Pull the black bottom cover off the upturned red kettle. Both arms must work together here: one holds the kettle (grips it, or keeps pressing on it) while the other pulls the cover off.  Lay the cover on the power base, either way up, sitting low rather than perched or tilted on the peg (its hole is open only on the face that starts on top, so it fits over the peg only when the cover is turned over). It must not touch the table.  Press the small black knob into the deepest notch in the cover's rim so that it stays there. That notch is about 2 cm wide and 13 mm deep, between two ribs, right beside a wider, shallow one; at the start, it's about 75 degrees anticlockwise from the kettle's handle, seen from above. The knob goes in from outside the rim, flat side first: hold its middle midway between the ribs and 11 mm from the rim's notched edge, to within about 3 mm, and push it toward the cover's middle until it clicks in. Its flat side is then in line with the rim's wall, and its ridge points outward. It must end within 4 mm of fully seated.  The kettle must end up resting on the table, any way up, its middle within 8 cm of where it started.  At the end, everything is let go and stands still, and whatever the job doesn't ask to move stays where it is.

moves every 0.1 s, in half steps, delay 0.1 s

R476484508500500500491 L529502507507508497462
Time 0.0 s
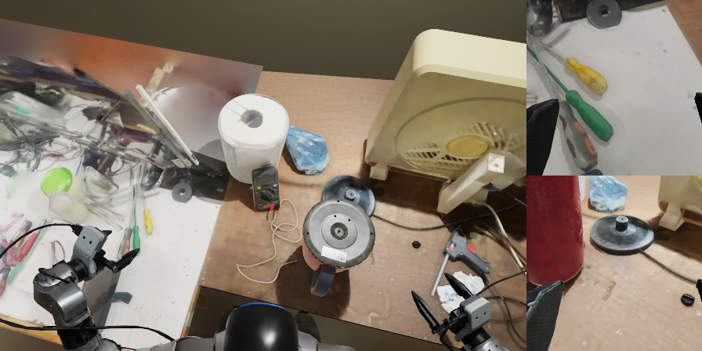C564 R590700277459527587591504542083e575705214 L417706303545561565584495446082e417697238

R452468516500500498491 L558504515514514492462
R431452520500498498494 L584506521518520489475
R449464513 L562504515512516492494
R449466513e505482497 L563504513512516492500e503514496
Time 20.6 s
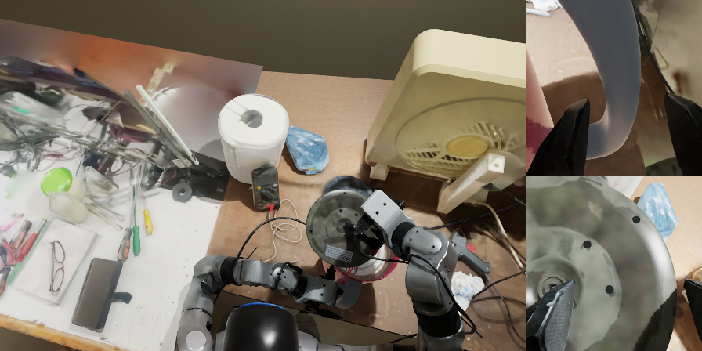C564 R548670309459564565568475568067e572662244 L546718266586541468466499406043e466715285

R507494495507500493490 L459478523
R505494495507500493490 L448472531
R505496497505502495490 L435470535
R504498499503502494490 L429468534
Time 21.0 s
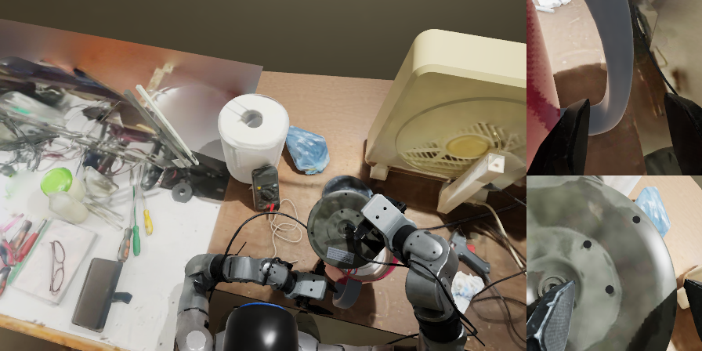C564 R548668308460563567567470568067e572662243 L538714269585541468466499406043e460713286

R506496499505502495490 L426468535
R506498501 L453478526
R507494495507502493490 L461468534496496497500
R507486493512502490490 L462458542489496496500
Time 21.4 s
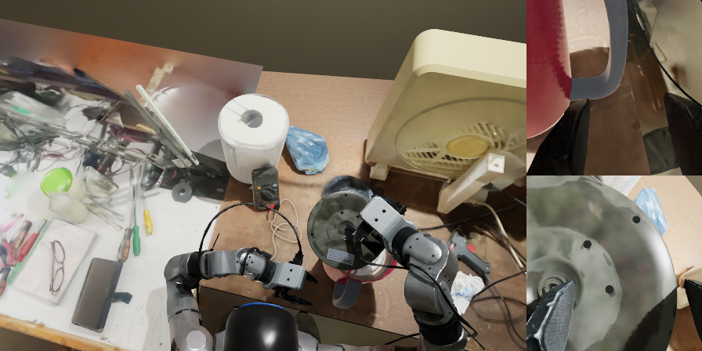C564 R548667307461562568566467568067e573662243 L528710272585541467464499407043e450710285

R508484491514500488490 L455450555487494496500
R508486491515500486490 L465442561483492495500
R506486489515500486490 L472436564479494494500
R506484489517500487490 L477432569475492493500
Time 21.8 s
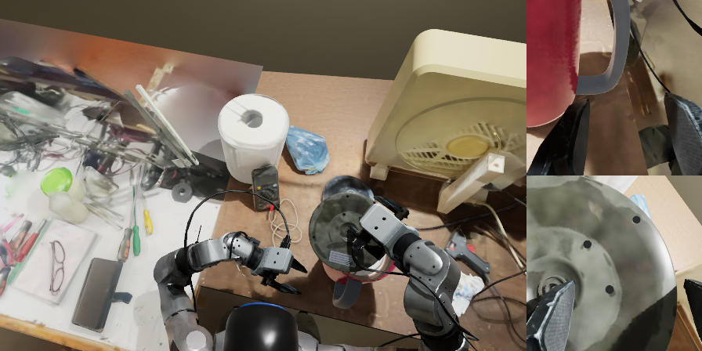C564 R548664305464558573563457565067e574663241 L521702280586535462464489407043e446705285

R507492495510502492490 L484454554482492497500
R507492495510502492490 L484454556482492497500
R507490493512502490490 L479448559480492496500
R508484491515500486490 L477438571476490498500
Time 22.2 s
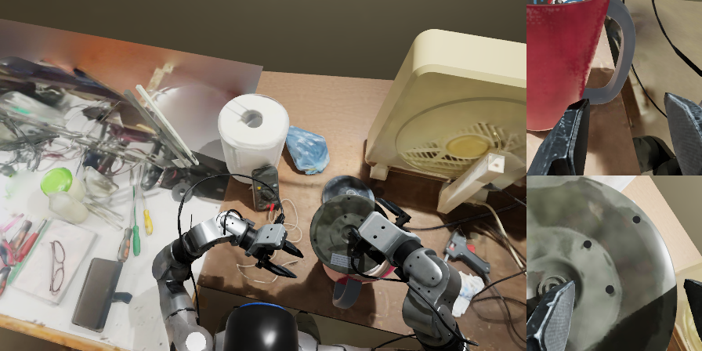C564 R548661303466554577560449562067e574664240 L519693287586527457463478410043e447700287

R509492496510502490490 L482460554482490499500
R507490495510502490490 L484458554480490498521
R507488493512502488490 L482450554478492498521
R508486491514502488490 L483436562474492497512
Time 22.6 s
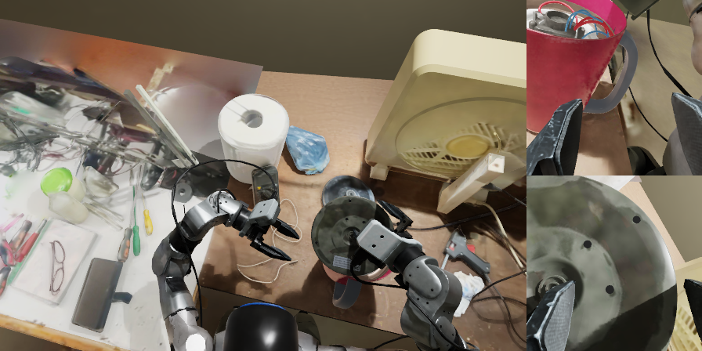C564 R548659301468550581556441558067e575665239 L516684295587520455463467413063e449693288

R510486492515502486490 L495432550472492499500
R508484491517500487490 L507426540470492499500
R508484491515500486490 L511432528472492499500
R507486493514502488490 L517436517474492497500
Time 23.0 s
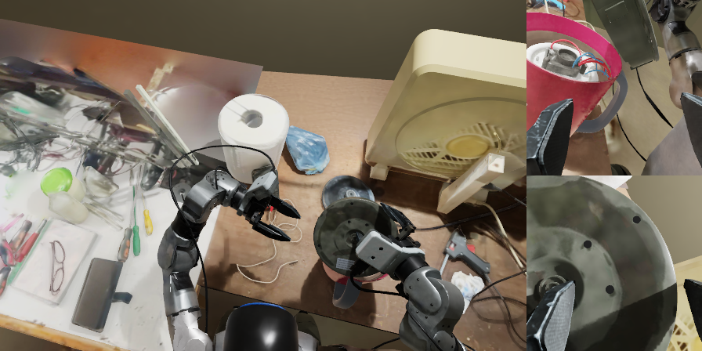C564 R548655299470544585551432553067e576666238 L517672301588510453463454420064e456683290

R507488495512502488490 L523442510476492498500
R509490496510502490490 L524444502480494498500
R509492498510502492490 L518448501482494497500
R508494499507502493490 L512458502486494497500
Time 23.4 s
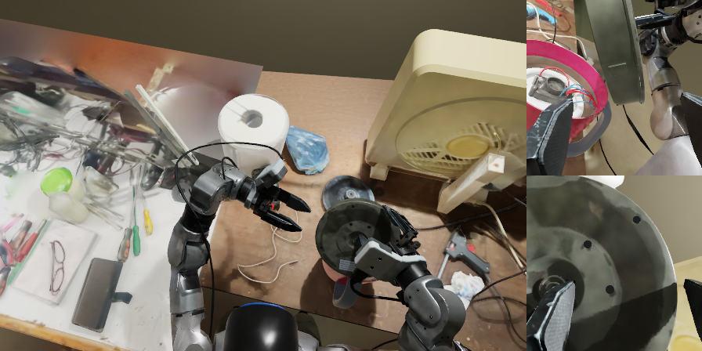C564 R548653297472540587546426548067e577667237 L521663301589504454464444425064e462677289

R507490497510502490490 L506474503492496499500
R507486493512502488490 L501484504
R509486494514502488490 L497492504
R509494498509502494490 L499496506504494503500e491486494
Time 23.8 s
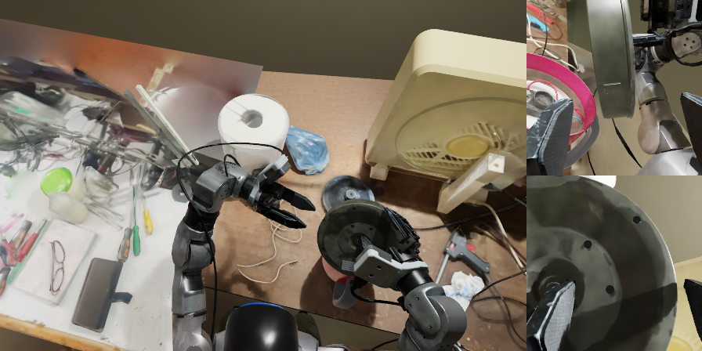C564 R548650295473535590542420543067e577668237 L522660301589500453462441428064e464674289

R508494499507502493490 L499496504504494503500e489486494
R508494499508502491490 L497494504
R509490498510504490490 L497494504
R509490498510504490490 L497494506
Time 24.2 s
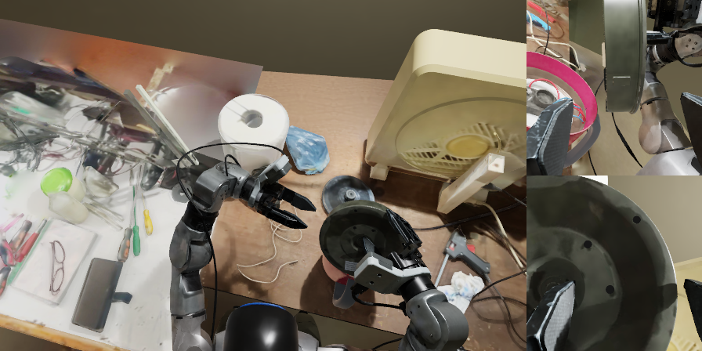C564 R548648294474531592538416539067e577669236 L523661301589501454463441428064e463673288

R506494499507504493490 L497494506
R508500503 L495492505
R507504505 L495492503
R509504506 L497492506
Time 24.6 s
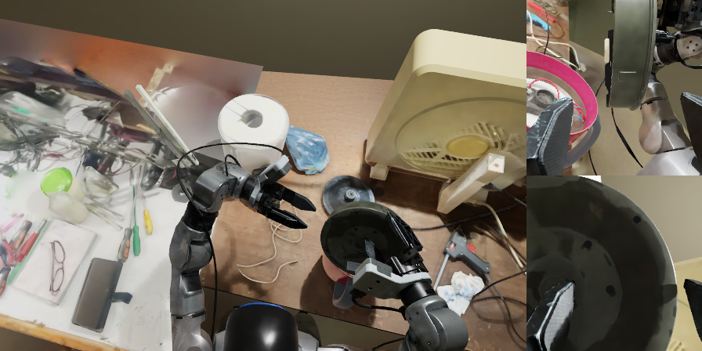C564 R548647293475528593536414536067e578669236 L523661301589501454463441428064e463673288

R509502506 L495492505
R509502506 L495492505
R509504508 L497494504
R509504508 L497494506
R509504508 L497492504
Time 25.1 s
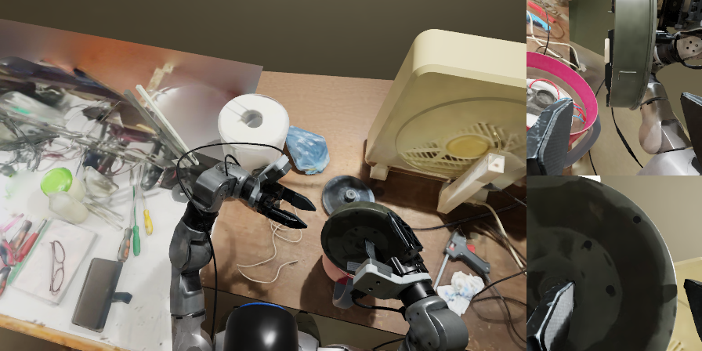C564 R548647293475528593535414536067e578670236 L523661301589501454464441428064e463673288

R509504508 L495492505
R509504508 L495492505
R509504508 L495492505
R509504508 L497494506
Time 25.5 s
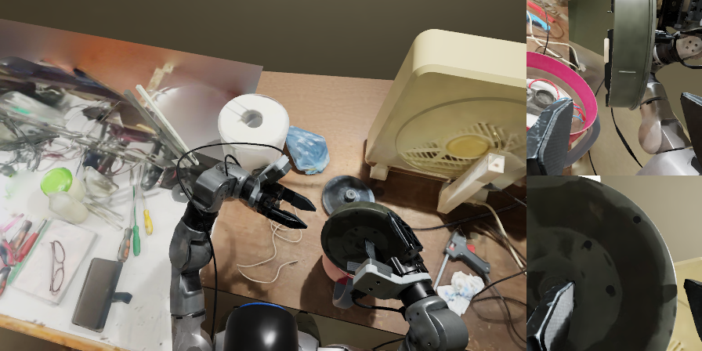C564 R548647293475528593535413536067e578670236 L523661301589501454463441428064e463673288

R507504507 L497494506504494501500
R505502505 L497496504
R504502503 L498494502
L498494502
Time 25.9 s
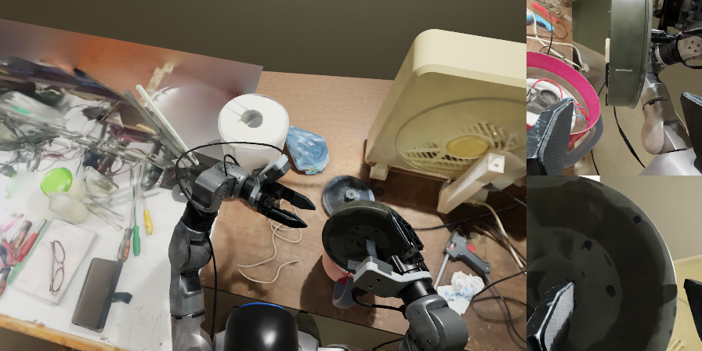C564 R549647294476528593536414535067e578670236 L522661301589502455465442427064e463673288

L498494502
L498494502
L498494502
L498494502
L498494502
L498494502
L498494502
L498494502
L498494502
L498494500
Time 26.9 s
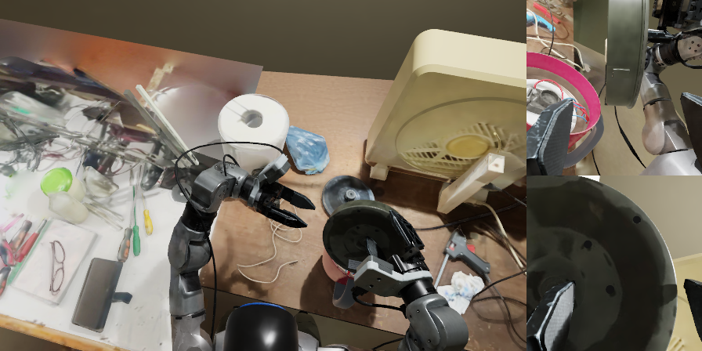C564 R549648294476528593536414536067e578670236 L522660301590502456465442426064e463673288

L498496500
hold
hold
hold
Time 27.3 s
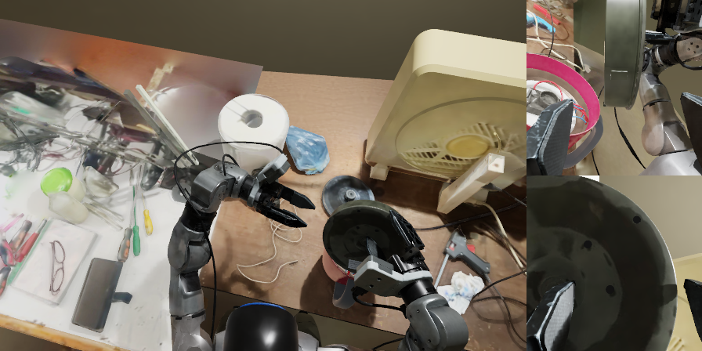C564 R549648294476528593536414536067e578670236 L522660301590502456465442426064e463673288

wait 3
L518500493506500501488
L531502485510498502488
L538500481512498500492
L534500480508500499500
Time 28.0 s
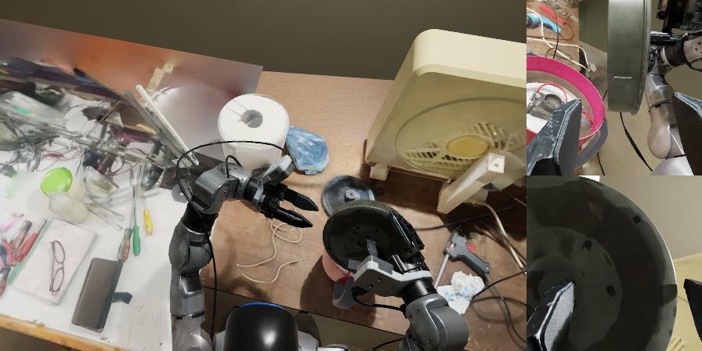C564 R549648294476528593536414536066e578670236 L526660300590505458467446423053e463673288

L529502485
L522504490
L518504491
L513504494
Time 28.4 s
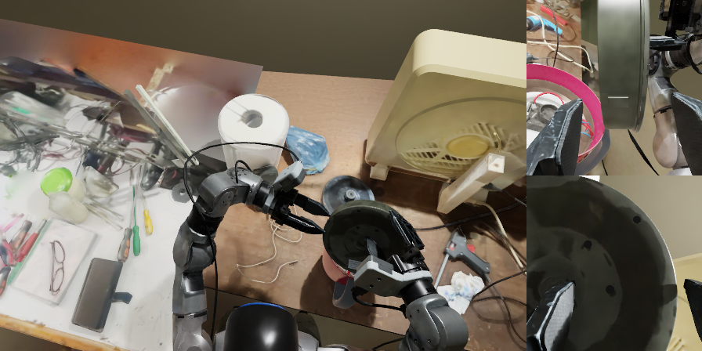C564 R549648294476528593536414536066e578670236 L530660297591506458467447422052e465674289

L513504494
L513504494
L516506493
L513504494
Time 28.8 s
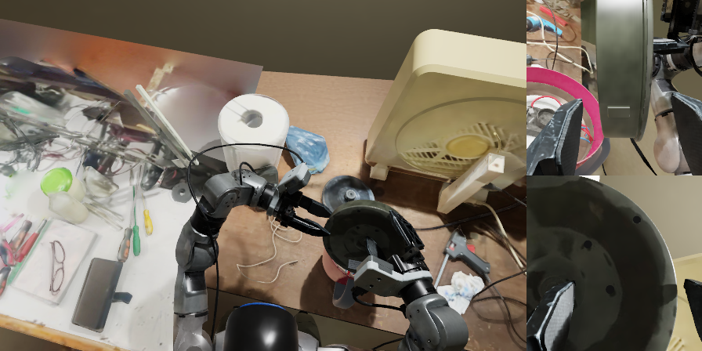C564 R549648294476528593536414536066e578670236 L532660296591506458467447422052e466674289

L509504496
L504504499
L502502500498502500460
L502504500498502500460
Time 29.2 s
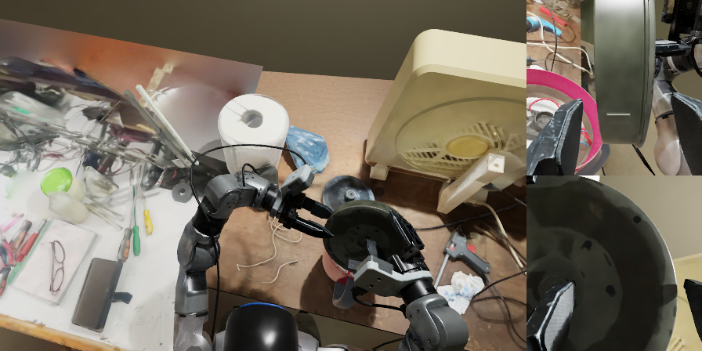C564 R549648294476528593536414536066e578670236 L533660296590506458466447422038e466674289

L502506502498500500462
L502502498498502500471
L502502498498502500471
L502502498498502500471
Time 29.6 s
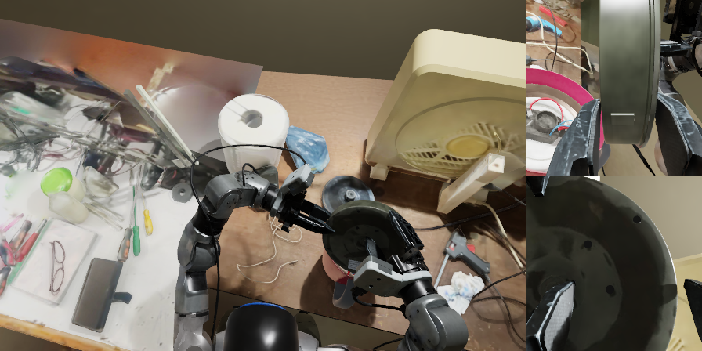C564 R549648294476528593536414536067e578670236 L533660296591506458467447422030e466675289

hold
hold
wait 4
R500498500500498500514
R500498500500498500507
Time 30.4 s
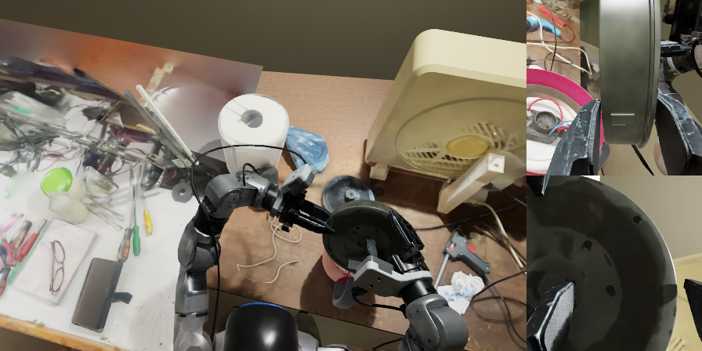C564 R549648294476528593536414536068e578670236 L533660296590505458466447422030e467675289

hold
hold
hold
hold
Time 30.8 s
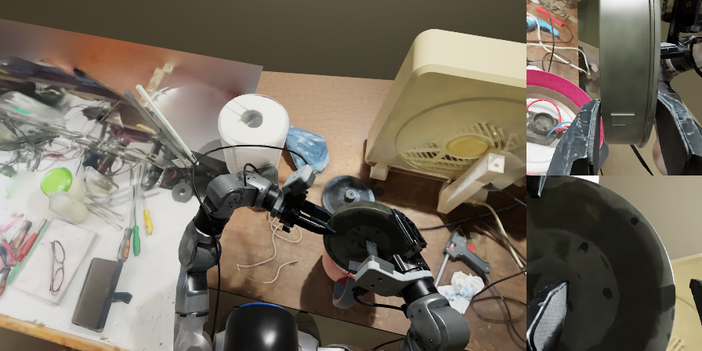C564 R549647294476528593536414536074e578670236 L533660296590505457466447423030e467675289

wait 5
R496494491 L502506509
R491488480 L506510513
R515500484501508514500 L505508515
R540516493501514531500 L502502509
R559534501499518540500 L491498515507484497490
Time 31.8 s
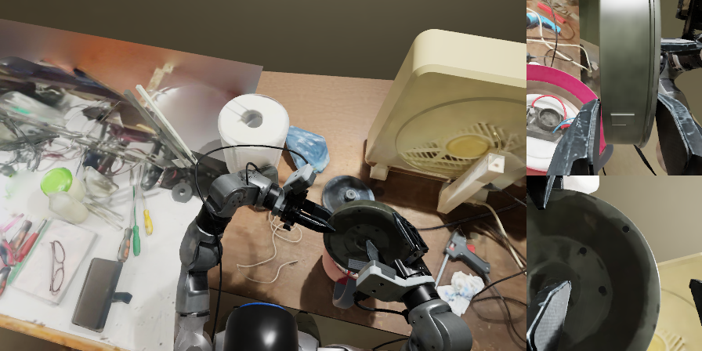C564 R552648292477526594545417534074e578672236 L534662297590506457467446423030e466676289

R557538500497518540500 L481498525513472496490
R557540502497518540500 L471492527517464495490
R557542502495518540500 L473486526520464493490
R558542505495518540500 L471486523520464493490
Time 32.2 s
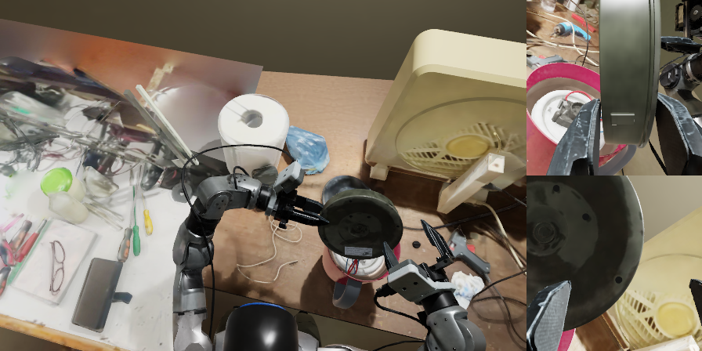C564 R564654292482521596568432528074e581680234 L530665304597510477485452414030e461681290

R556540504497518540500 L471484525520462493490
R556540504497516540463 L471484527520462493490
R557540502497516540463 L471484527520462493490
R557540502497516540476 L470484531520460491490
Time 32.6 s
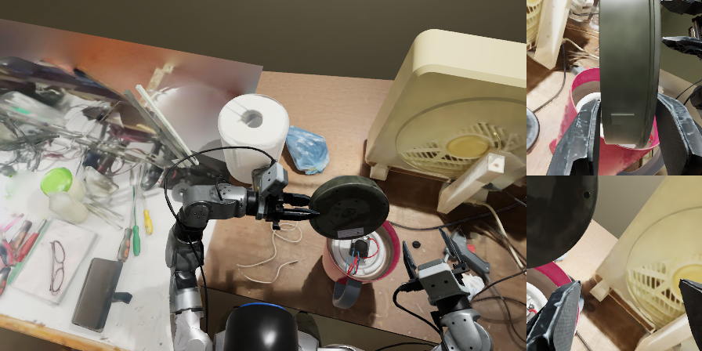C564 R575661293488518598586453520042e582688232 L525666309599511501506461408030e456687290

R557538502496518542494 L470484531520460491490
R556540504496516542500 L470484531520460493490
R556538504495516540500 L470486533520460493490e498530500
R556544504497516540500e496524489 L467486535520460493490e504532501
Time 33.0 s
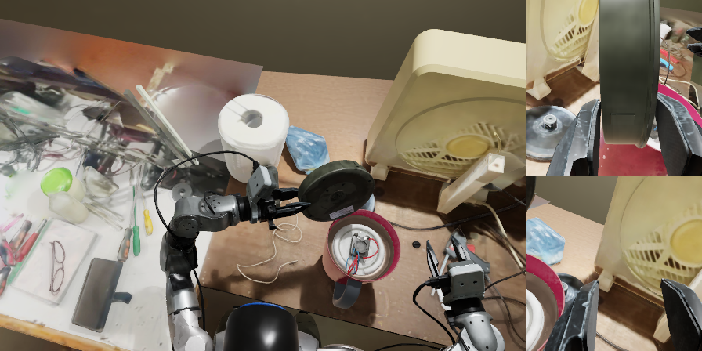C564 R586668293495517598597477509037e582694232 L520666315596510526528471408030e452692289

R554544504497516540500e496522489 L465486536520458493490
R546554506494512531500 L462490540519456495490
R541554508490512521500 L469490535517460495490
R527548507488508510500 L475488528515470495490
